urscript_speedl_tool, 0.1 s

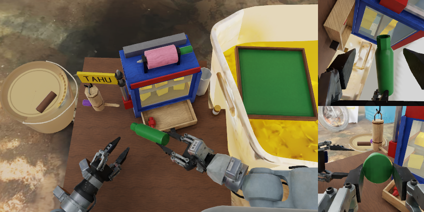R 11 780 235, -82 25 51, 51 -6 86, 38. L -113 852 238, 58 1 82, -34 -91 25, 64. Camera 969, 0 92 40, 100 0 0

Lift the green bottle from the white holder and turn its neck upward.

speedl(in_tool([-0.070, 0.007, 0.096, -0.15, 0.25, 0.10]), a=5) # right
rq_move(255) # right
speedl(in_tool([0.003, 0.002, -0.001, 0.00, 0.00, 0.00]), a=5) # left
rq_move(93) # left
